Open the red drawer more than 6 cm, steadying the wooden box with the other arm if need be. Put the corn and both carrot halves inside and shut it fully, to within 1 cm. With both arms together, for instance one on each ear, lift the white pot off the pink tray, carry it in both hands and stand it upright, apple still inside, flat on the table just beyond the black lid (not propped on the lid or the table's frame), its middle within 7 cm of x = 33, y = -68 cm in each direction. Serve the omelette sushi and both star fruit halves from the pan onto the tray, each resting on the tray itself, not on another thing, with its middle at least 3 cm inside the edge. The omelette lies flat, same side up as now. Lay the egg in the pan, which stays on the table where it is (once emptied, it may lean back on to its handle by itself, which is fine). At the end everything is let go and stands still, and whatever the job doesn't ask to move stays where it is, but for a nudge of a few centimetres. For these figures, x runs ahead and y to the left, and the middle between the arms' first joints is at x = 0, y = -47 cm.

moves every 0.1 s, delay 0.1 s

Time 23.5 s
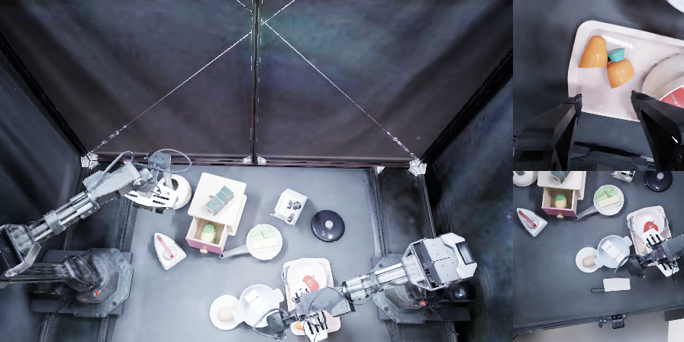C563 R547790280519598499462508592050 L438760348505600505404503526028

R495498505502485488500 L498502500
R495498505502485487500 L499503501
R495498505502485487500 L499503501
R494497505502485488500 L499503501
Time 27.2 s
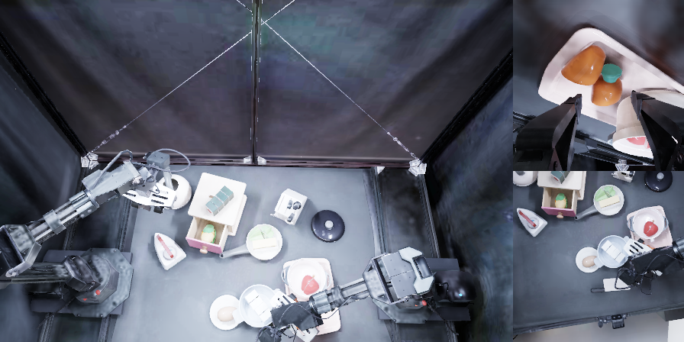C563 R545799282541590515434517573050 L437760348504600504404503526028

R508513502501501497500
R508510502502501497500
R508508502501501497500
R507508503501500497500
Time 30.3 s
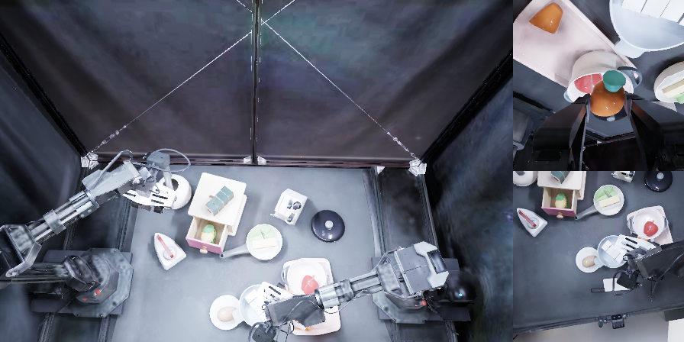C563 R530774291523593530416503555032 L437760348504600504404503526028

R471482515501495506490
R471484515501495506490
R466484518501495507490
R472485516501496506490
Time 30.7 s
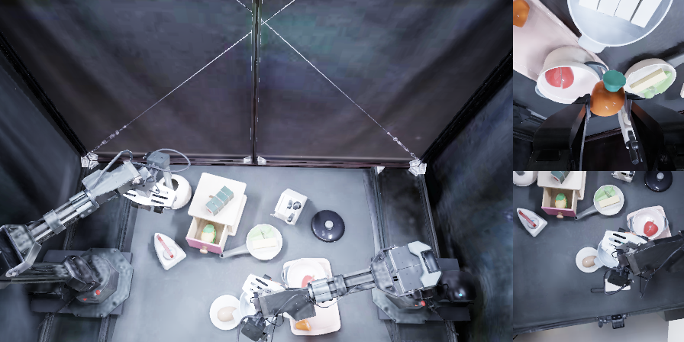C563 R521770296516593533412498548032 L437760348504600504404503526028

R470487517501496506490
R465487520502494507490
R471488517501496507490
R470488520501496507490
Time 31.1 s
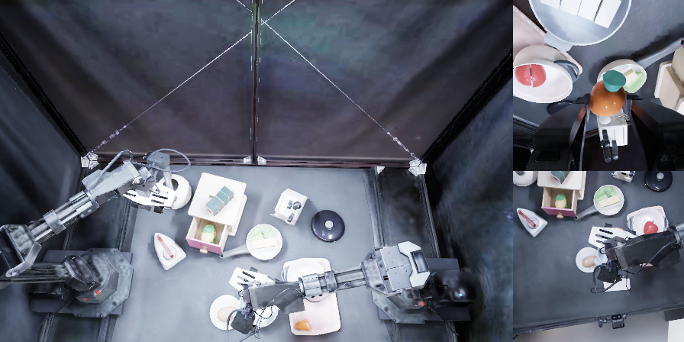C563 R512768301509593535410493542032 L437760348504600504404503526028

R465488522501494507490
R472490518501496506490
R471490520502496507490
R467490522502494508490
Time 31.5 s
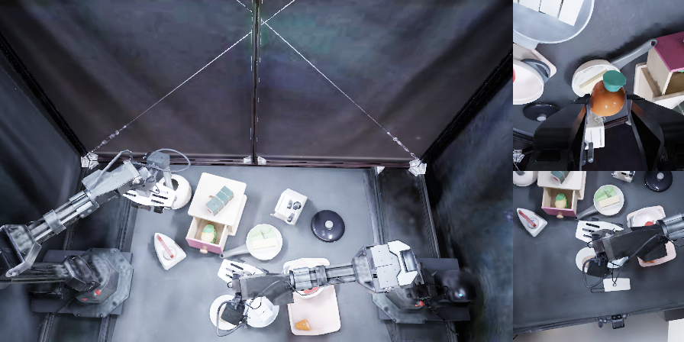C563 R504767307503593537407489536032 L437760348504600504404503526028

R472490519501495507490
R471491522501496507490
R467491525502495508490
R474491520501496507490
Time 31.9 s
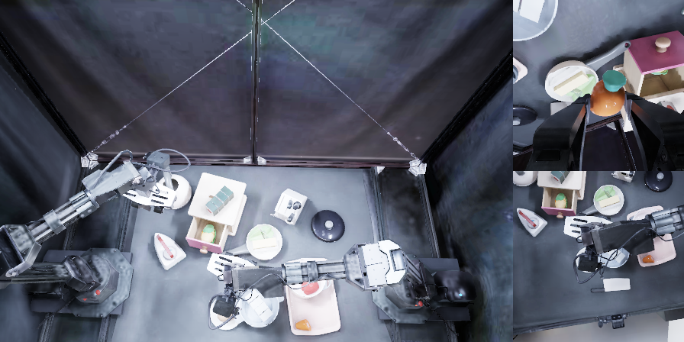C563 R494768313495592538405484528032 L437760348504600504404503526028

R473492522501496507490
R468492525502494508490
R474492521502496507490
R474492525502496508490
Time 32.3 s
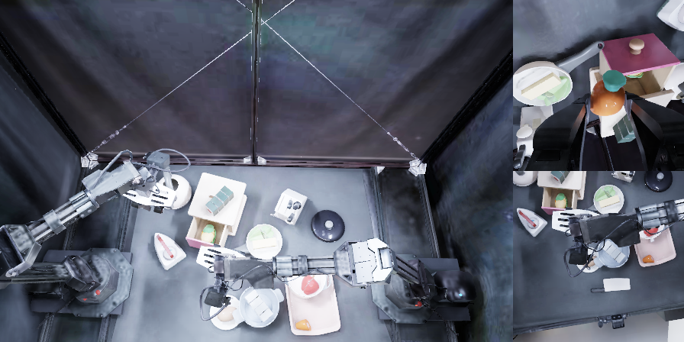C563 R486769319489592539405479522032 L437760348504600504404503526028

R470493526502494508490
R476492522501496507490
R480493524501499506490
R480495523501499505490
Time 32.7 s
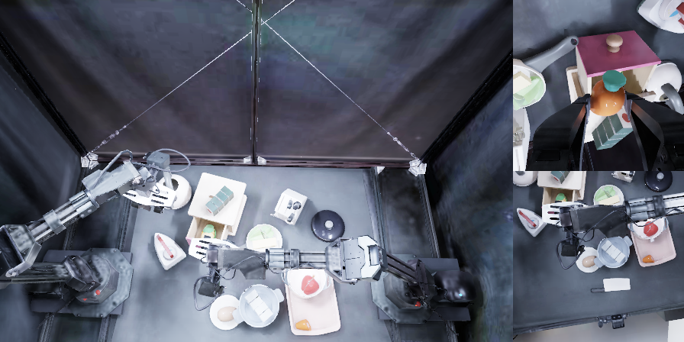C563 R480771326483590539405475516032 L437760348504600504404503526028

R483498523502500504490
R488499523504502503490
R491500523505502503490
R492499522506502503490
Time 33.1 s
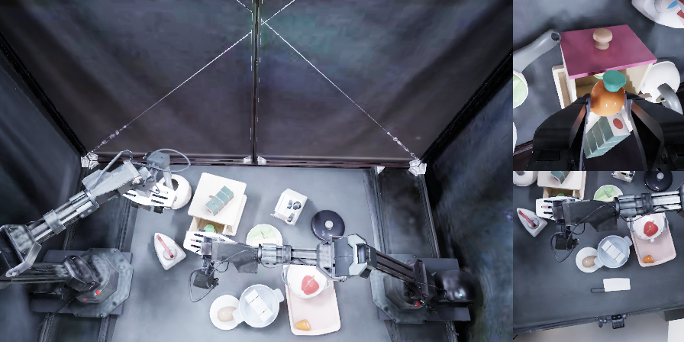C563 R476776332483589542404475515032 L437760348504600504404503526028

R492500522506502503490
R492501522506503503490
R492501523505503503490
R493504524505503503490
